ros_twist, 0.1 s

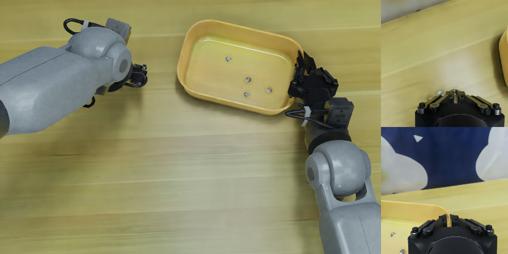R 608 -224 62, 87 5 -50, -1 -99 -12, 9. L 602 115 15, 29 -11 -95, -35 -94 0, 7. Camera 162 15 1226, 25 -1 -97, -4 -100 0

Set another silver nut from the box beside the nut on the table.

right_twist: {linear: {x: 0.000, y: 0.000, z: 0.000}, angular: {x: 0.00, y: 0.00, z: 0.00}}
right_gripper: {position: 0.009}
left_twist: {linear: {x: 0.000, y: 0.000, z: 0.000}, angular: {x: 0.00, y: 0.00, z: 0.00}}
left_gripper: {position: 0.003}
